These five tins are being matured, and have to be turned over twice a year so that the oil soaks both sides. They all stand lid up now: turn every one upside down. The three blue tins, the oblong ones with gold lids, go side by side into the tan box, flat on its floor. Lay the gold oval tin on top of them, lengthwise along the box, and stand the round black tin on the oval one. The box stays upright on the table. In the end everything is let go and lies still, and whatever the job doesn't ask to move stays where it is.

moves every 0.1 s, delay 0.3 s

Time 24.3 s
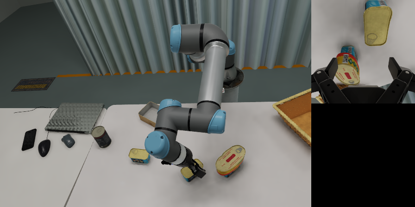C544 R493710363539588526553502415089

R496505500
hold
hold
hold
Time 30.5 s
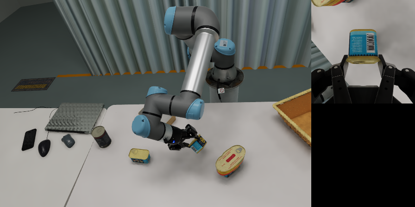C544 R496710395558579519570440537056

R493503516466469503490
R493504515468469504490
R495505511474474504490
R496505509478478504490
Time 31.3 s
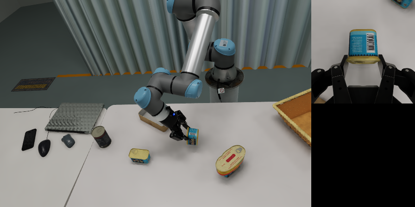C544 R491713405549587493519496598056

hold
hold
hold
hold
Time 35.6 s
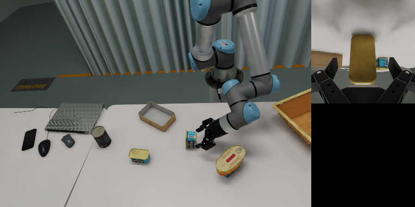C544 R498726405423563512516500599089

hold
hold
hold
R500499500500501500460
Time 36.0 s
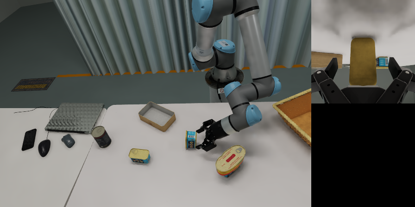C544 R498727405422561512516500599089

R500499500500502500460
R500499499500502500460
R500501499500501500460
R499492501500500500460
R498483502500500500460
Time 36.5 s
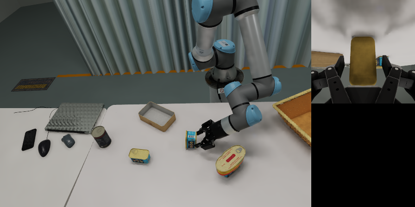C544 R498726405422561514517500598052

R491469509492504499460
R485462513483509498460
R476459523470516496490
R472462527464521494490
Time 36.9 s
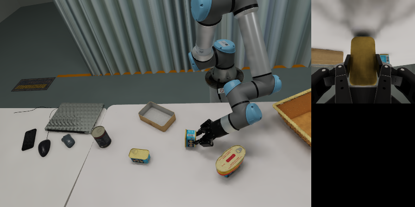C544 R497722406422562513518502598046

R464467535460524492490
R460469538461525490490
R455474544462526489490
R454477545463527488490
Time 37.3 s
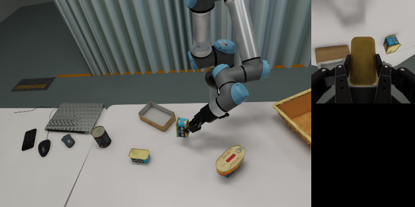C544 R487708415429570503541538583046

R452482547465528486490
R451485548466528485490
R451490548467529483490
R452494547468530482490
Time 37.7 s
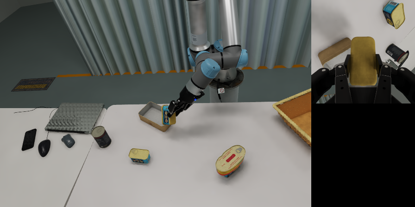C544 R470699431439578489569560540046

R455498543470531480490
R458502540471531479490
R465507533474530478490
R470510529476529478490
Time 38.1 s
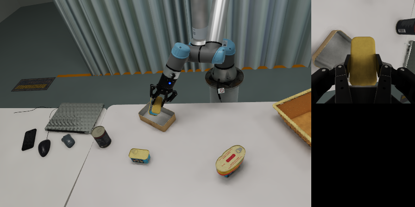C544 R453697449451584477587547488046

R478513520481525480490
R483515516484521483490
R490516509490513489490
R493516506494508494490
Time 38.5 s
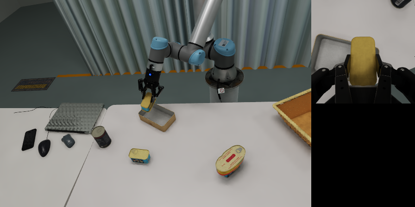C544 R441700460464587466583513446046

R497510501498503498490
R499505501
hold
hold
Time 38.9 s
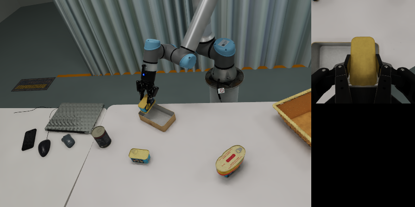C544 R438706462468587462577500436046

R501506500
R502513501499500501490
R501520501498501502490
R501522500497501502490
R499523499496501502490
R499524498495500503490
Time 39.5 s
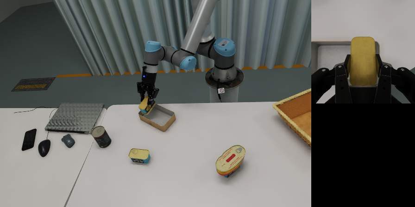C544 R439709463467586461577500436046

R499523500495500504490
R501522502494500505490
R500518505495500504490
R499515506495500503490
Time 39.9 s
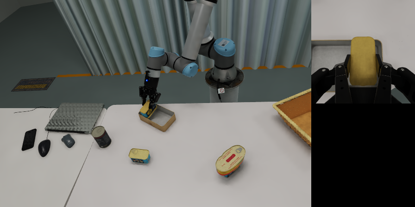C544 R438718462463582456576500435046

R497509505497500502490
R497506504
R498503502
R499502501
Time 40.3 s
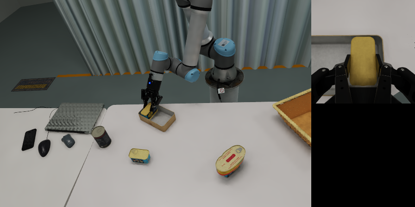C544 R438723464460577451576499436046

hold
hold
R500500499499500500514
R501499498499500500508
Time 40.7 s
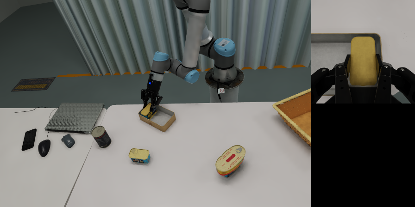C544 R438724465459577451576499436046

R501490495500500500508
R500482492
R497473476501509501500
R495472463502518501500
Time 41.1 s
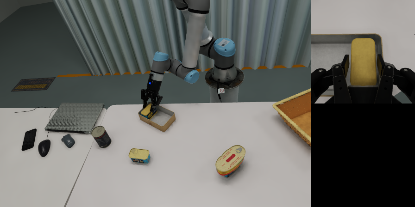C544 R438723464460577450577499436056

R494475443502528502535
R492478434502531503535
R492486425501532504533
R492491426501531505519
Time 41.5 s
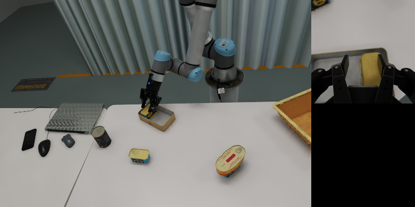C544 R437714453451578461563501423056

R492497425500530507505
R492499425499530508500
R493504429498531510500
R493507433498531511500
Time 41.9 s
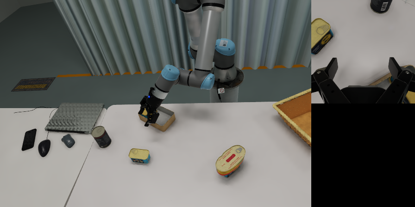C544 R434710426435574485528505404089

R495509448498527512500
R496509460498523511500
R498511477498515507500
R499513483499509505500
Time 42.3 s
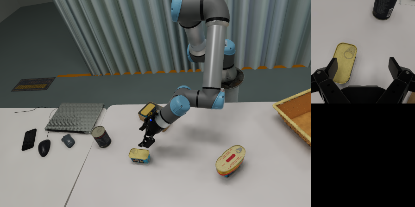C544 R431712401424565510490503401089

R500509493500503502500
R500504497
hold
hold
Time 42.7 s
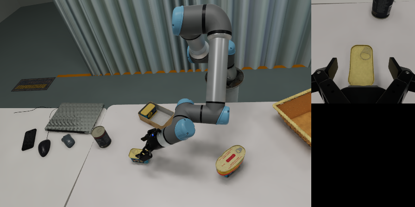C544 R431716394422559520475500403089

hold
R500510500
R500520500
R500529500
R500529501
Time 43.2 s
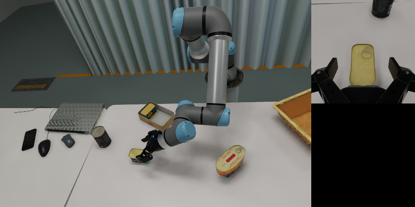C544 R431716394422559520475500403089

R500523501
R500517501
R500509501500500500460
R500505501500500500460
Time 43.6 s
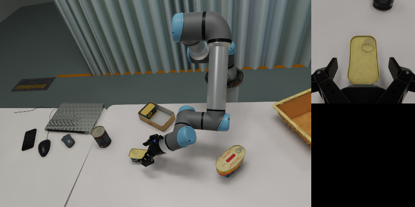C544 R431726394422559520475500403089

R500501501500500500460
R500501500500500500460
R500501500500500500460
R500501500500500500460
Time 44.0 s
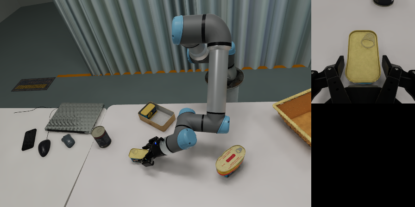C544 R431728394422559520475500403056

R502491500500500499460
R503481500
R507474498495500491490
R510475496490501484490
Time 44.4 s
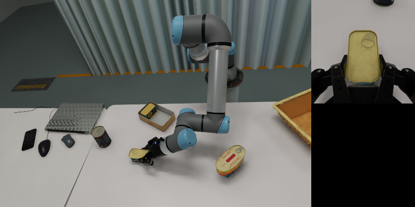C544 R431728394422559520475500403056

R514478495487502476490
R515481495486502475490
R517484494486503473490
R519486494486503473490
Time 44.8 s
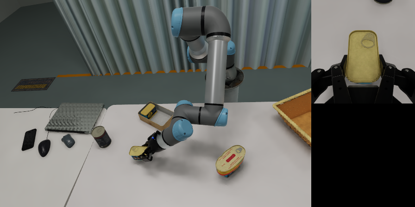C544 R434720394434573515474496404056

R520488494487504472490
R521490494487503472490
R521492494488504472490
R521494494489504472490
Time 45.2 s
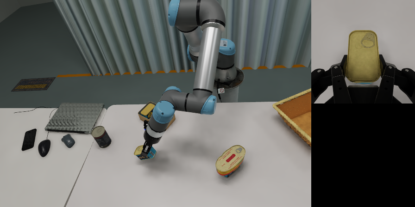C544 R441716392463593503468490406056

R520496494490504471490
R519499494490504471490
R517501495491504471490
R515503496492504472490
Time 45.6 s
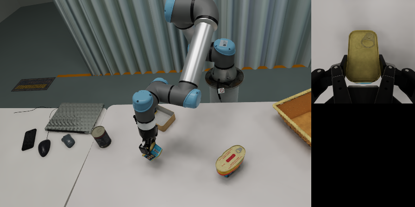C544 R448714390498600491459491409056

R511504497493503476490
R509504497494503480490
R506506498496502486490
R505508498498501491490
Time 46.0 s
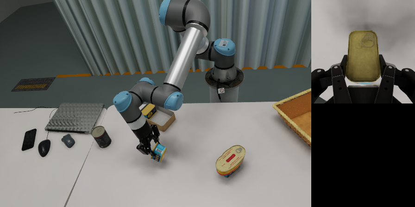C544 R454715389532593480453497412056

R502506499499500496490
R501502499
hold
hold
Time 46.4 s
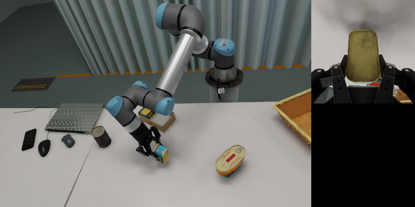C544 R456718388544587476451501413056

hold
R500504499
R500510499
R500513500
R501513500
R501509500
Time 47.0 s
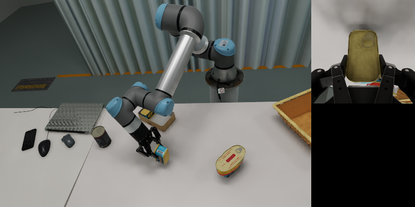C544 R456719388544586476451501413056

R500508500
R500504500
hold
hold
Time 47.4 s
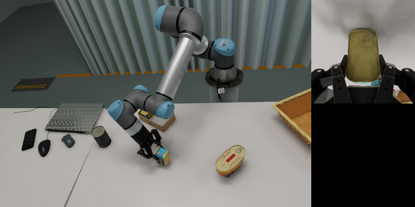C544 R456722388544586476451501413056

hold
R500500500500500500534
R500499500500500500534
R501497500501500502534
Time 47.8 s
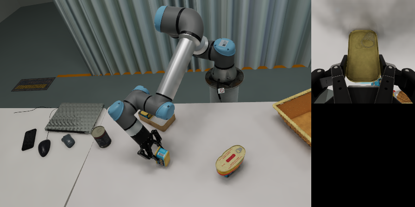C544 R456723388544586476451501413056

R501495500503500505524
R501494499505500510510
R500494499507500513500
R501495499510500518500
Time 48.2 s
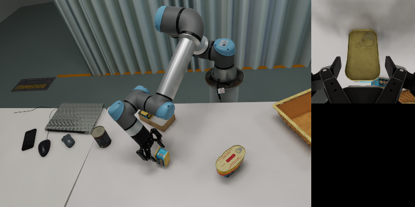C544 R456723388542588477451501413089

R502495499512500521500
R504496497514500524500
R505496497514500525500
R506498496515500526500
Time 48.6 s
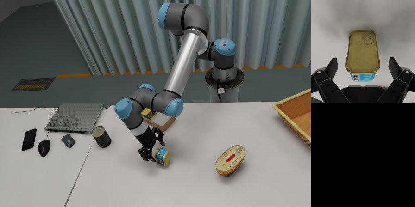C544 R457721388524596488451501413089

R506499497515500527500
R506501496515500527500
R506502497515500527500
R506504496515500526500
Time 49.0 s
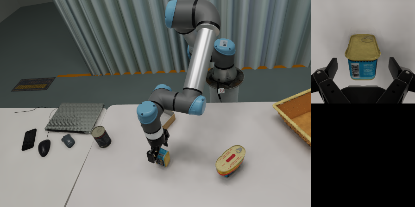C544 R459721386492599506451501413089

R506506497515500526500
R505507497514500526500
R504507497514499526500
R502507497512500522500
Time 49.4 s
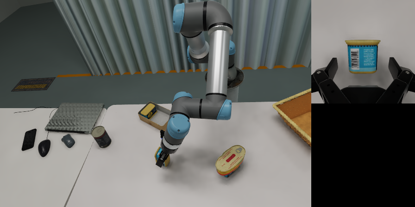C544 R461722385460588524450501413089

R502506498511500519500
R501507499507500513500
R501508499505499509500
R500506499502500504500
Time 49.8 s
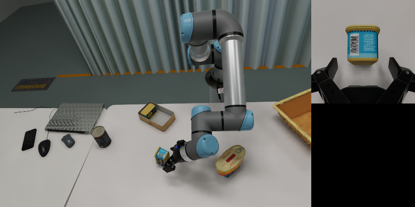C544 R462725385437569536450500413089

R500503500
hold
hold
hold
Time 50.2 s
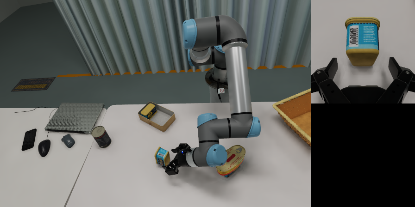C544 R462727384432562539450500413089

R500499499500500500460
R500500499500500500460
R500500500500500500460
R500501500500500500460
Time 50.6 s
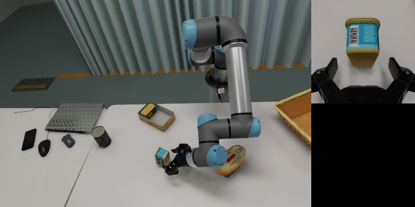C544 R462727384432562539451500413088

R500491503499500500460
R500481506499500500460
R499472516488505502460
R498471523477510503460
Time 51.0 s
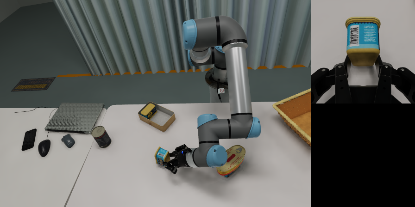C544 R462727384432562539451500413047

R497472533464516503490
R497474538460519502490
R496477545458522500490
R496478548459523499490
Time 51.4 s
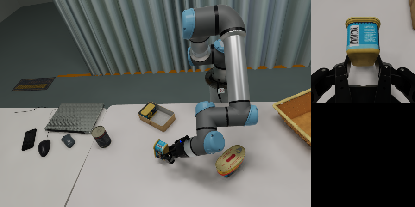C544 R462717391433568530443479421047

R496481552461523496490
R496482553461524494490
R496485554462525491490
R496487553463527489490
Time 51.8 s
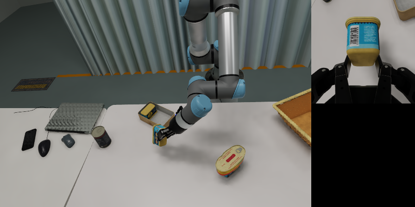C544 R461710409440579509425448460047

R496490552465527487490
R496491549465527485490
R497495543467527483490
R498497538469526482490
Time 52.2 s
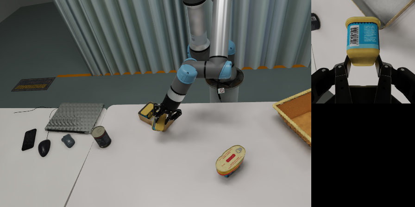C544 R459705428451586488413452512047

R498500528475523483490
R499501522480519485490
R499504514487512489490
R499507512491508492490
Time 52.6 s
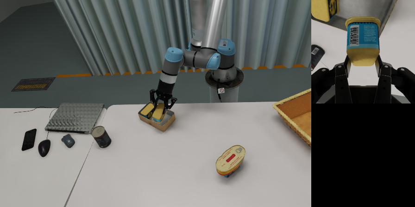C544 R458704442462587468417484553047

R499505506496503497490
R500503503
hold
hold
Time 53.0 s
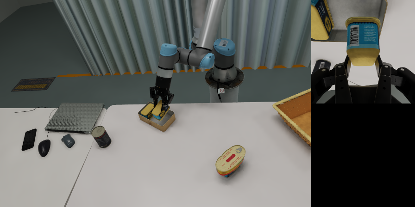C544 R458706446468587462423500564047

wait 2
R500506500
R500512500498500501490
R500520499497501502490
R499522498497501502490
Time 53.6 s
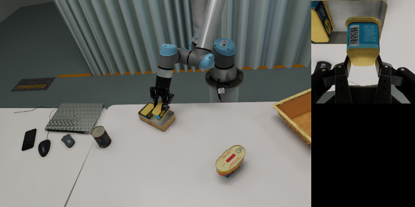C544 R458706446468586461423500564047

R499524498497500503490
R499524498496500503490
R501523500495500505490
R502522501494500505490
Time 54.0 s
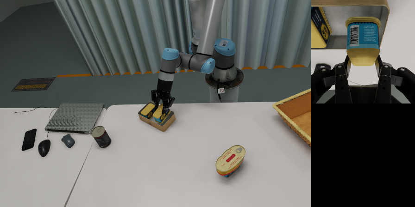C544 R458714446465584458424501565047

R504518501495500505490
R505515500496500503490
R506509498497500502490
R505506498
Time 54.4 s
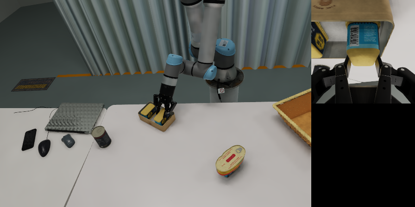C544 R458721446460578452423500564047

R503503499
hold
hold
hold
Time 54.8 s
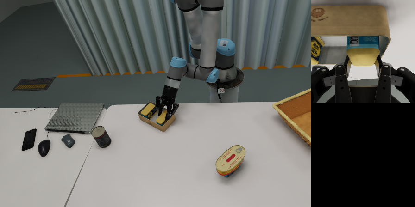C544 R460724445459576450423501564047

hold
R499500500500500500514
R498500501500500500508
R502491498500500500508
R506482494
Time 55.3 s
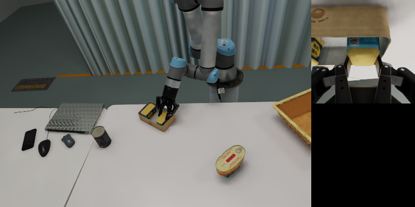C544 R460724445459576450423501564047

R519471480500501499500
R528469470502503498500
R541469457503504497535
R546472452504504496535
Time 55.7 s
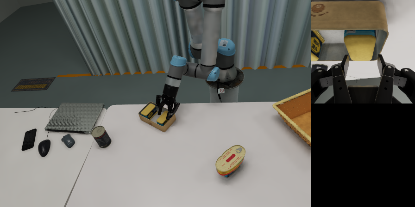C544 R462719443459577451424501565054

R552476447503504496533
R552479446503504496519
R553482446503504497505
R553484446503504497500
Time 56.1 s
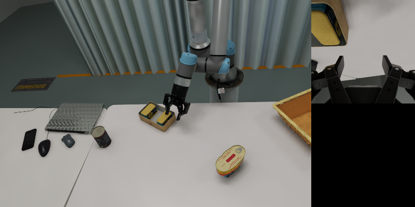C544 R478709427461581456427501568084

R554486445503504497500
R553488445503504496500
R553491445504504496500
R553492445504504496500
